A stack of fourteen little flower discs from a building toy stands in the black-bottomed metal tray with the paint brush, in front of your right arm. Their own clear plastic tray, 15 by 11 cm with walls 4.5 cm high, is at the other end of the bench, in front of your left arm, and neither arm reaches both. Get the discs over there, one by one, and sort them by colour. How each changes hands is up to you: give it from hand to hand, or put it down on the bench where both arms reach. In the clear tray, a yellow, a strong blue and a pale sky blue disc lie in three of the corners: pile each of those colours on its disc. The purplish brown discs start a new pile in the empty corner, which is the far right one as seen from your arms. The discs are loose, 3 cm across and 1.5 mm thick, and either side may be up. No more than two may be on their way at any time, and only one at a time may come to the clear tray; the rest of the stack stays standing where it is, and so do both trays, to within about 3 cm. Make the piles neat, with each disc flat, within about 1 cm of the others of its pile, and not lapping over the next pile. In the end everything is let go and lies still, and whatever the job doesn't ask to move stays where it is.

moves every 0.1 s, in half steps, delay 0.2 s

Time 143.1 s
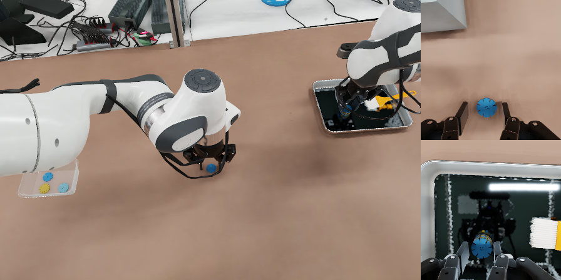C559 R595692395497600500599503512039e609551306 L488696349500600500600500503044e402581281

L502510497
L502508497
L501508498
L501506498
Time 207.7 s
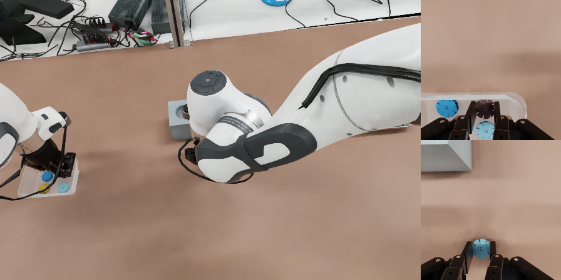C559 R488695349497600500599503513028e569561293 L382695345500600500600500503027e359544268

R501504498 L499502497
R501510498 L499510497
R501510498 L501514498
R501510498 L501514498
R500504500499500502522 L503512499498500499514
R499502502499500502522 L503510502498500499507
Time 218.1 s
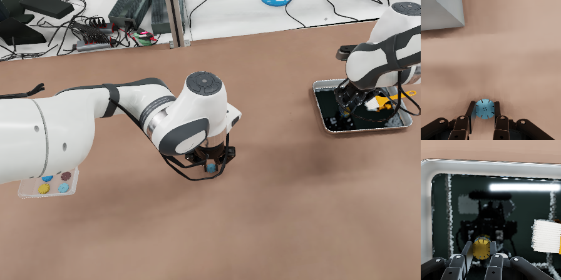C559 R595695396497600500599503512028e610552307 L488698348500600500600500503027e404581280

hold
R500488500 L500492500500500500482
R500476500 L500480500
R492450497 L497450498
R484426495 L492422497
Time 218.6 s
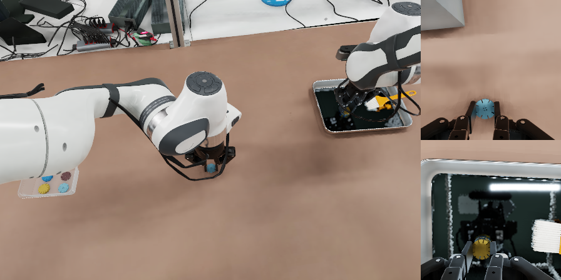C559 R595694396497600500599503512028e610551306 L488698348500600500600500503027e403580279

R446426477 L459394493
R408436458 L423378484
R372462437 L370394469493500503490
R351482424 L333416460493502503490
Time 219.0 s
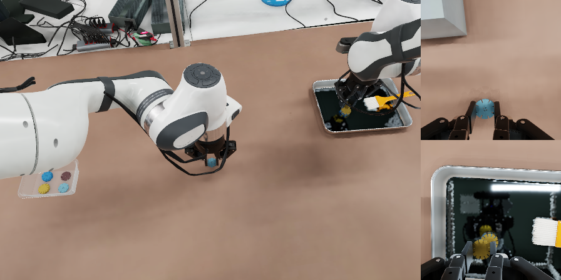C559 R589685395495600499599505513028e608548302 L487689351501600503600499503027e400574278

R347494419 L311448450492504502490
R351498424 L307468446493504500490
R357496430503504495500 L309480442494504498490
R358496436505504496500 L315482441495506497490
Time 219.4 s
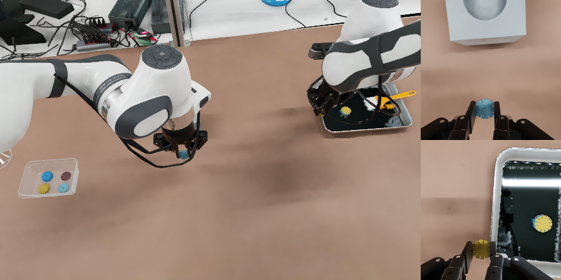C559 R568683384495600498599506514028e603545297 L466681350499600502600501505027e390560275

R358496440507504497500 L319480441498506496490
R357496442507504497500 L321478445498506496490
R355496445507504497500 L325476447499506497490
R350496449507504497500 L324476452499506497490
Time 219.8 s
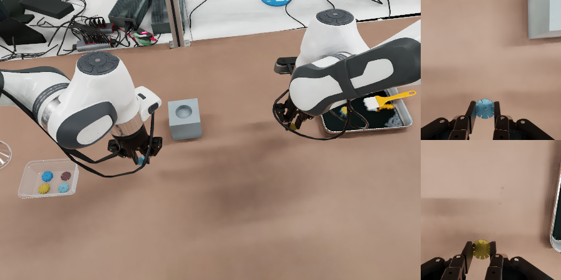C559 R544683372495600496599505514028e596545294 L438681346498600500600502505027e378548269

R346500451507504497500 L327476456500504496490
R343506452505504496500 L327476458
R342514454505504496500 L329478460
R342520454503504495500 L331480461502506497490
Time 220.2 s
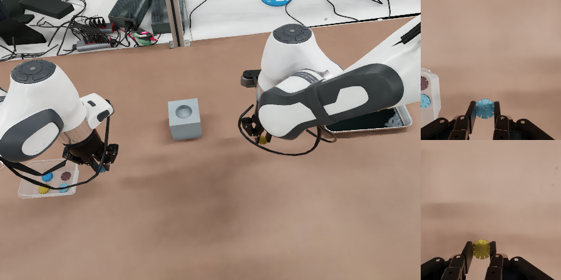C559 R522681361495600498599505514028e588545290 L412681341498600499600502505027e368540261

R356534462 L364508468501506498490
R370544469 L398536473501506498490
R403558485 L450556482500506496490
R428568497 L485568490499506497490
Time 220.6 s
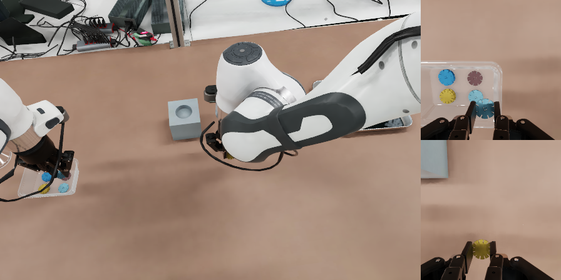C559 R497683349495600498599505514028e579551290 L384682337498600500600502505027e361536256

R456566510 L503560499499506497490
R472558518 L506552506501506498490
R480542520506502499500 L505536510
R483530520507502500500 L502522511
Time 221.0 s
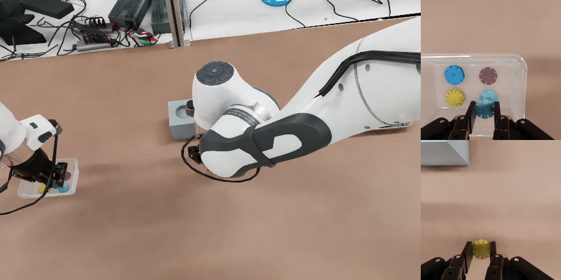C559 R490690346497600497599504513028e573556292 L381690334500600500600500505027e360538259

R483520520507502500500 L504510512
R483514520509502501500 L504502512
R484512518509502501500 L504498512
R486510517509502501500 L504496512
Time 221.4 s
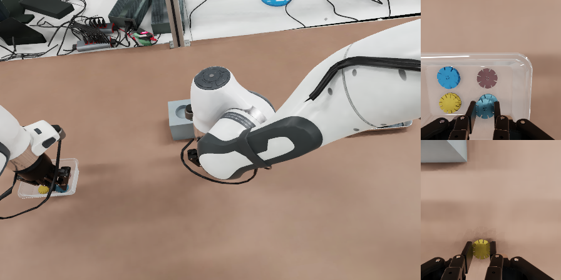C559 R490694346497600496599503513028e571559293 L381695334500600500600500504027e360540262

R486512517507502500500 L504496512
R486512517507502500500 L504496512
R486510515507502500500 L505498510
R489510510 L502498508
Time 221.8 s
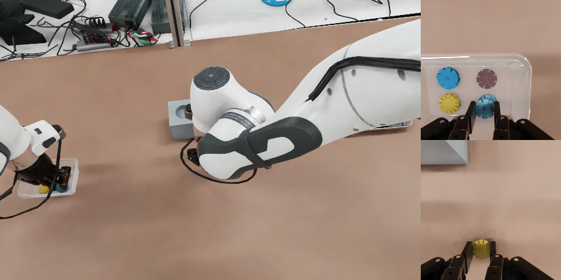C559 R489694347497600497599503513028e571559293 L381695334500600500600500504027e360540262

R492506505 L500500504
hold
hold
R503496502
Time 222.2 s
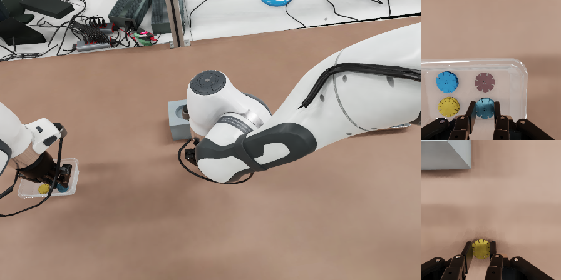C559 R487696348497600500599503512028e569561293 L382694336500600501600500503027e360540263

R504496500
R504498498
R502498497
R502498497
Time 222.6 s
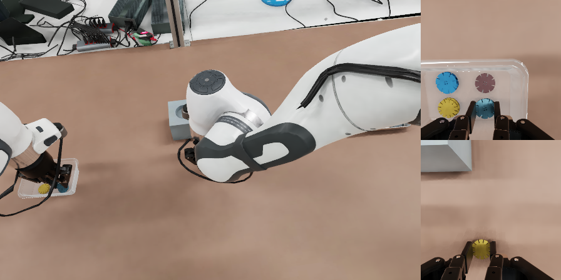C559 R487695349497600500599503512028e569561293 L382694336500600501600500503027e360540263

R502498497
R502498497
R502498497
R503502495 L500504496
R505506496 L503510492
R505508496 L503510492
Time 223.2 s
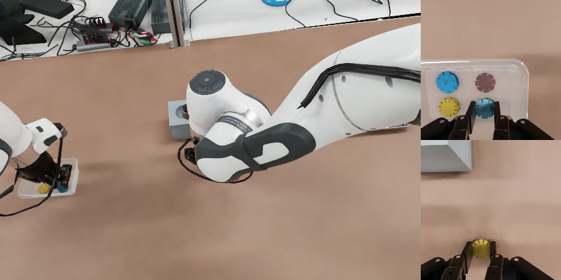C559 R487695349497600500599503512028e569561293 L382695336500600500600500503027e360540263

R503508495 L503512492
R503508495499500502521 L503508492500500500514
R502508497499500502521 L503506495500500500507
R502496497499500502519 L502492497500500500507
R502484497499500502510 L501480498
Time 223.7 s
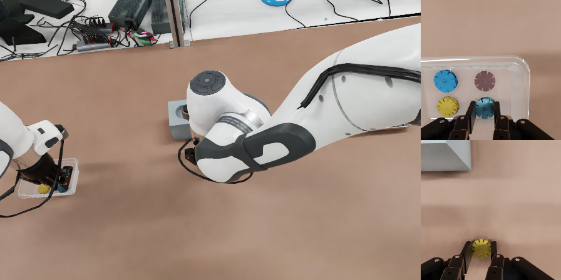C559 R488696349498600500599502512040e569561293 L382696335500600499600500502034e360541264

R515458502 L501450498
R530434509 L501422498
R570424524 L529396499
R609422534 L558382499
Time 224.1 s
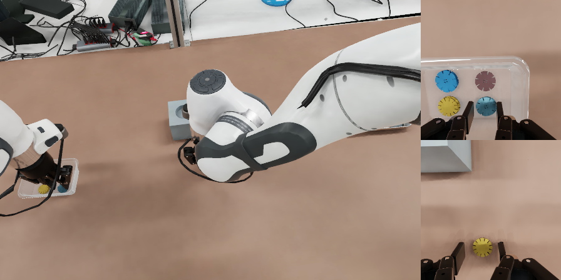C559 R488693350497600501599503512050e571559293 L381693335499600499600501502034e360539261

R647442541495498497500 L608410502
R669460544494498498500 L644444504
R676476541494498498500 L671476507500496496516
R673486542493498500500 L681498511499494497516
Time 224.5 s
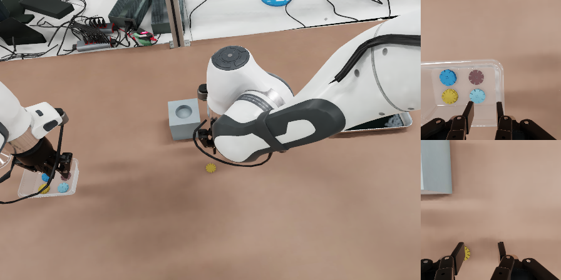C559 R501685358497600503599503511050e578553293 L390680337498600500600502500034e362536254

R665490543495496504500 L678508519498494499514
R658490546497496505500 L675514526498494499500
R657490548497498505500 L675514531498492499500
R656490550 L675514534498492499500
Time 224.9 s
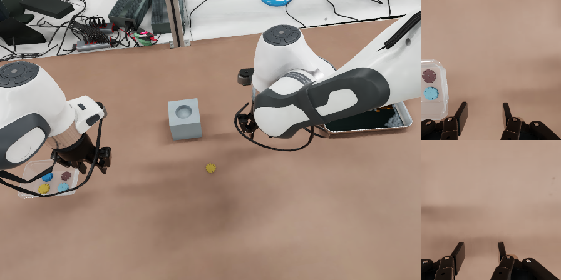C559 R527684368499600500599501511050e588548294 L416676338499600501600501499050e368538257

R653488550 L677514535498494499500
R651490554500498504500 L680512534498494499500
R648490554500496504500 L682514535498494499500
R647490556500496507500 L682514535498494499500
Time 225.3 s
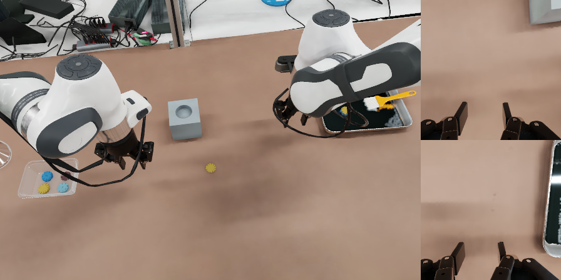C559 R555684379499600499599501511050e598545296 L445676341500600501600500500050e378546265

R646492558500496507500 L680524537498494499500
R648492559500498507500 L682536538498492499500
R629504554 L655562535498492499500
R609516553 L632584535498492499500
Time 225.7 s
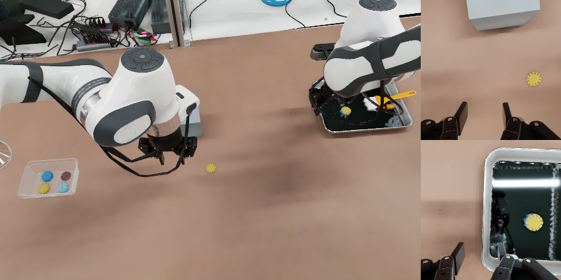C559 R577684387499600500599501511050e604545298 L467677343499600500600501499050e388556271

R567540540 L587594532500494500500
R530560531500496504500 L555594528500494500500
R503564521 L532574525501494498500
R491558518 L520554520501492498500
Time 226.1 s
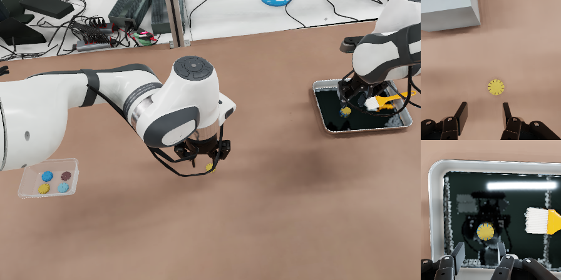C559 R596687393499600500599501511050e610547301 L485689346499600499600501499050e400572277

R489542517 L515532517502494497500
R489526517 L515520514504494498500
R489514517 L514510511504494498500
R489506517 L513506509504494498500
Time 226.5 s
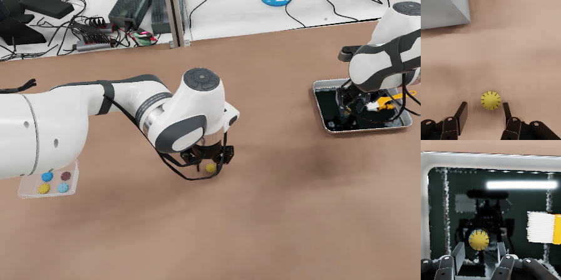C559 R596694393499600499599501512050e610550305 L486696347498600498600502500050e402578279

R489502514 L512504508504494498500
R489502514 L510504506502494497500
R490502512 L510506506502494497500
R490504512 L510506506502494497500
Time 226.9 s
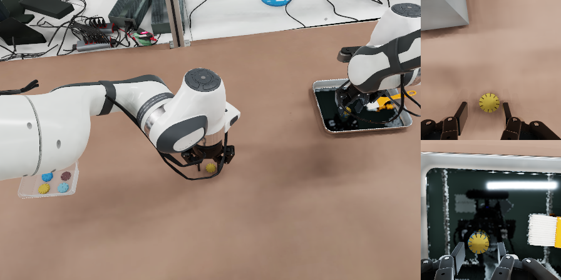C559 R596694394499600499599501512050e610551306 L486696347499600499600501500050e403579279

R492504509 L508506505
R493504507 L510504504
R495504504 L508502503
L506502502
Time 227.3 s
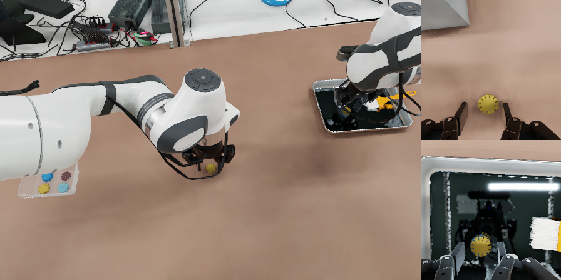C559 R595695395497600500599503513050e610552307 L487696348499600499600501503050e403580279

L502500501
hold
hold
hold
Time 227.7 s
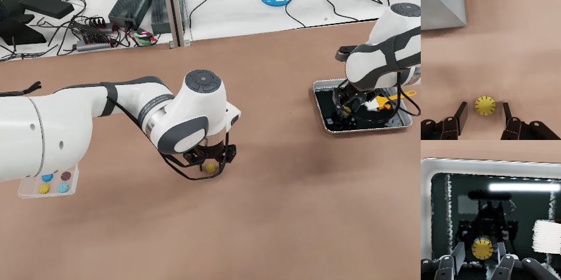C559 R595695396497600500599503513050e609552307 L488697348500600500600500503050e403580279

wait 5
R501498498500500500490 L499502502
R500500500500500500490 L498506503
R500500500500500500491 L499510502500502500490
L499512502500502500490
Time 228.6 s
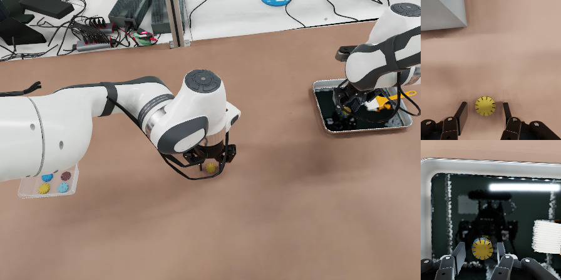C559 R595695396497600500599503513039e609552307 L488697348500600500600500503050e403580280

L502510501500502500492
L502508501
L502504501
hold
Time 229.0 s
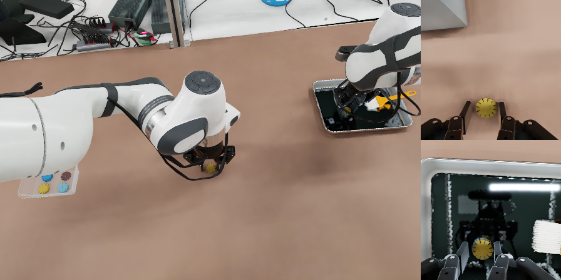C559 R595695396497600500599503513039e609552307 L487698348500600500600500503040e403581280

hold
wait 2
R500500500500500500489 L502502501500500500484
R500500500500500500489 L502502501500500500484
R500500500500500500491 L502502501500500500486
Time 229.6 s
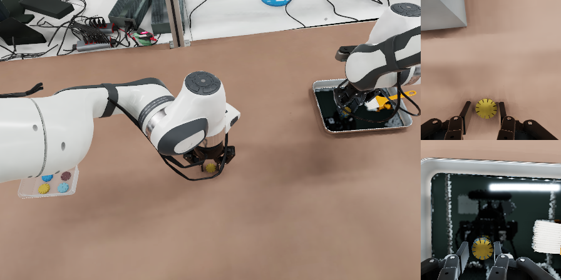C559 R595695396497600500599503513037e609552307 L487698348500600500600500503038e403581280

hold
hold
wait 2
R500490500 L499490497500500500481
R500480500 L499480497
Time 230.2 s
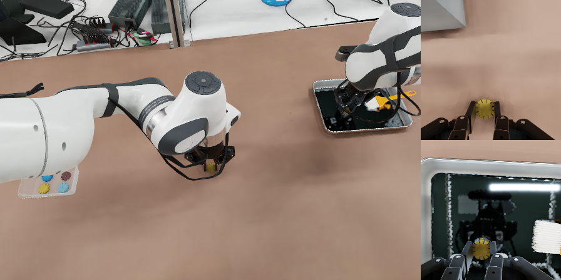C559 R595695396497600500599503513028e609552307 L488698349500600500600500503028e403581280

R497454498 L497450498
R493430496 L492422497
R458424476 L456394491
R424428452 L419376482
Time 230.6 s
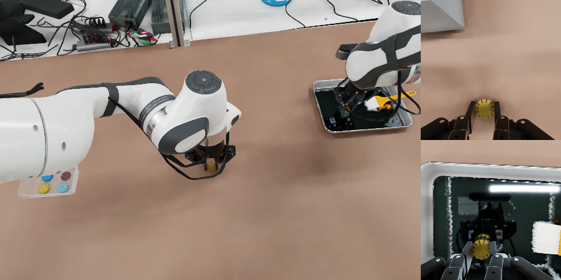C559 R595693397497600501599503513028e609551306 L488697349500600501600500503028e403580279

R389450429494502498500 L366394469493500503490
R368472413494502498500 L325416455492500505490
R362486407494504498500 L301446444491500504490
R368494409495504497500 L296468436493502500490
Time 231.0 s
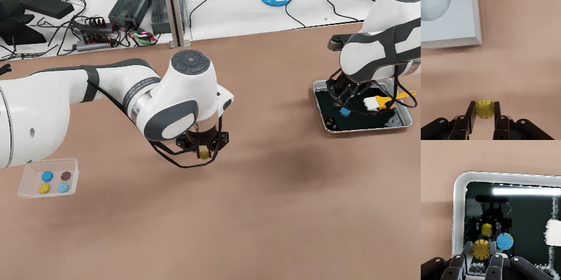C559 R580684393495600502599504514028e606547300 L478682353500600503600500503028e396568277

R374494415496504495500 L299480431494502498490
R378494420498504496500 L303484429
R379494425499504494500 L308482429
R380494428499504494500 L311480429
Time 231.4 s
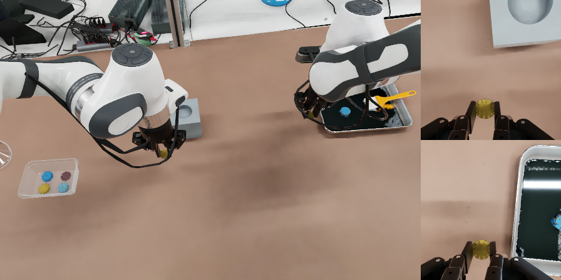C559 R556684381494600500599506514028e599545296 L450681350498600501600502502028e383554273

R380494431502502494500 L313478433
R378494434502502494500 L313478435
R375494439502502494500 L314478438
R371496442502504494500 L315480441
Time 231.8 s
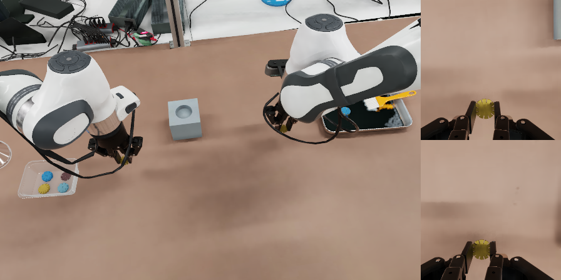C559 R538684371494600499599506514028e593545293 L426681347499600500600501502028e373545267

R371500446500504493500 L317480440
R371506446500504493500 L319482441
R371512446498504492500 L324484442
R370518448498504492500 L325486443
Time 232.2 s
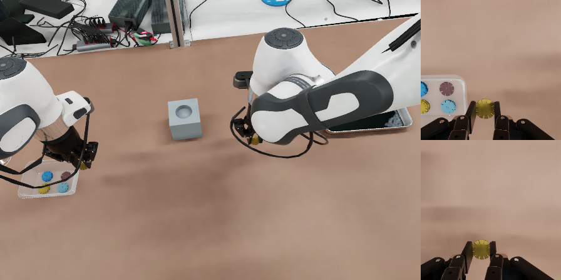C559 R514682359494600500599506514028e585547290 L395680343499600499600501502028e363538259

R386532456498504492500 L360512448
R399544464498504492500 L393538453
R430556479498504492500 L444560462
R453562491498504492500 L478570467
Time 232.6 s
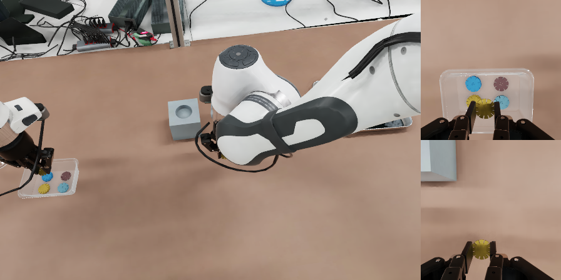C559 R496683351493600500599507514028e578551290 L373681340498600500600502502028e358536255

R477558502501502491500 L499564476
R492548509501502491500 L502554482
R497534512502502494500 L500538486
R500522512503504495500 L498524489
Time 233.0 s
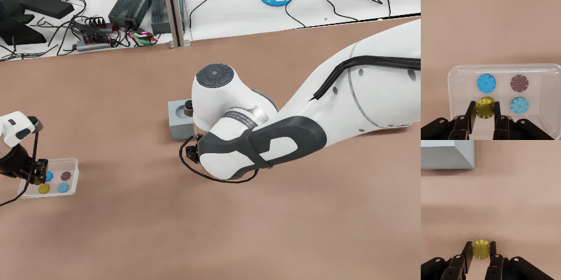C559 R488691347494600498599506514028e572557291 L368690337500600500600500502028e356538259

R500514512503504495500 L496510491
R501508510503504495500 L496502491
R502506511503502495500 L498498492
R504506509503502495500 L498498492
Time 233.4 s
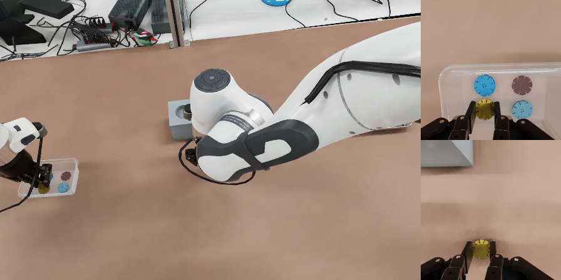C559 R488694347495600498599505513028e570560293 L368694336500600500600500502028e356540262

R504506509503502495500 L498498492
R504506509503502495500 L498498489
R503506507 L498498489
R502504504 L498498489
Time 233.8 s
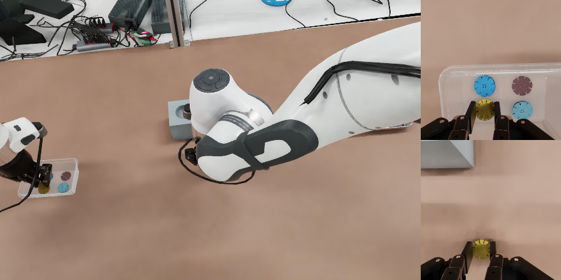C559 R487695348495600499599505513028e570560293 L368694336500600500600500502028e356540262

L499498490
L498496492
R504498498 L499496494
R504496498 L499494497
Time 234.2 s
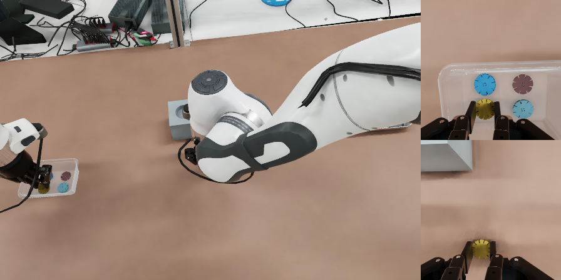C559 R487696349496600500599504512028e569561293 L368695336500600499600500501028e356540262

R504498498 L498494499
R503498499 L498494499
L498496499
hold
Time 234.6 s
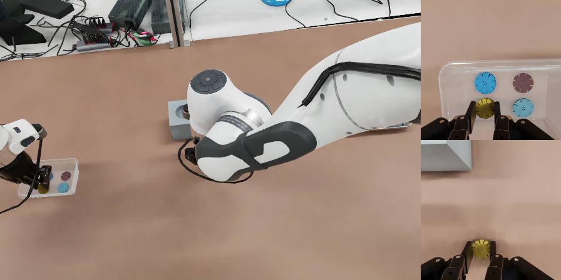C559 R488695349497600499599503512028e569561293 L368694335500600500600500502028e356539262

hold
hold
hold
R501502498 L501508498
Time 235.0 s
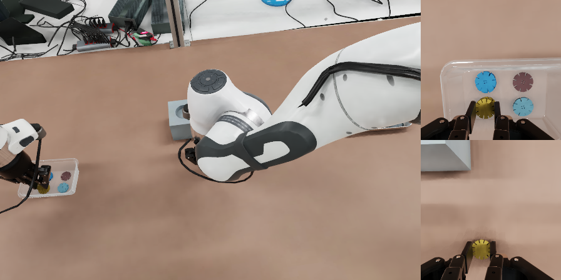C559 R488695349497600499599503512028e569561293 L368694335500600500600500502028e356539261

R501506498 L500514496
R501508498 L500514496
R501508498 L501514498
R501508498500500500521 L502512501500500500514
R501508498500500500521 L502510504500500500506
R501498498500500500519 L502498504501500498506
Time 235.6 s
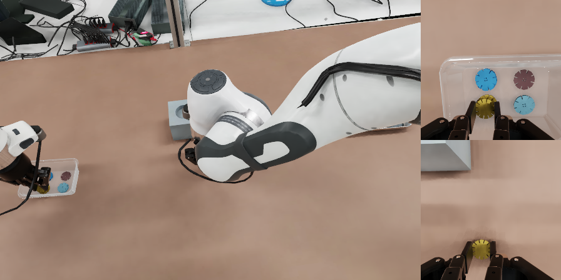C559 R488695349497600499599503512029e569561293 L368694334499600500600501502028e356539261

R501488498500500500509 L502488504
R511462505 L502458504
R522440510 L503430502
R557424522 L532404502
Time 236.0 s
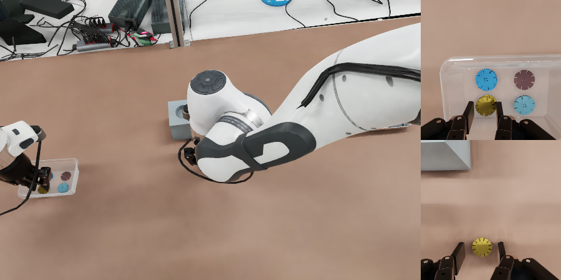C559 R488696349497600499599503512049e570560293 L368694334499600500600501502033e356539260

R590420534 L560390498
R628438544 L612414500
R652456547 L649444505
R662474544 L675476508494498498517
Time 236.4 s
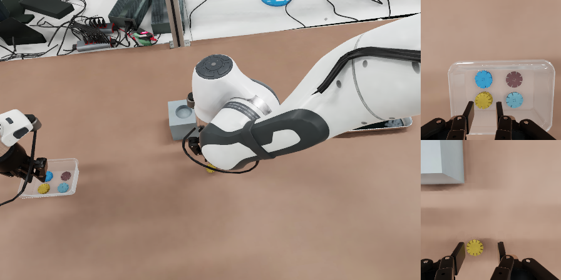C559 R496686355498600501599502511049e575555292 L373681337499600503600501502033e358535253

R659484540497498505500 L685496511492498497517
R651490539497498508500 L683506517491498499514
R642490541499496509500 L679510524491500499505
R640490544499496509500 L679514529493500500500
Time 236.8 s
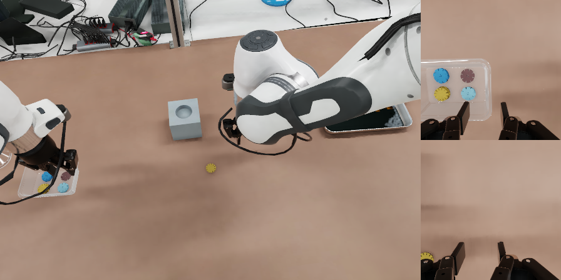C559 R520684365501600499599499511049e585549293 L399676337500600503600500502051e363535252

R639490546502496508500 L679514531492500502500
R638490548502498508500 L681514532492500502500
R637490549504498509500 L682514531492498502500
R634490550504498509500 L684514532493498500500
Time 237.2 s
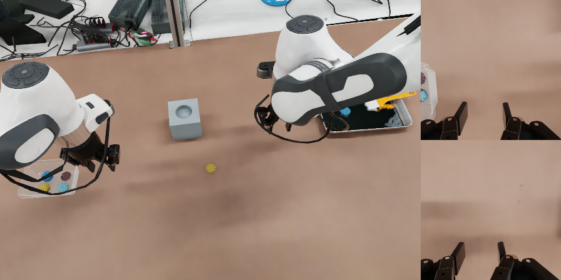C559 R543684374501600498599499511049e593546295 L425676340500600503600499502050e370540259

R633492552504496509500 L684516532493498503500
R633492552504496509500 L684516532493500503500
R634492554504498509500 L684516532493500503500
R633494556504498509500 L684528532493500503500
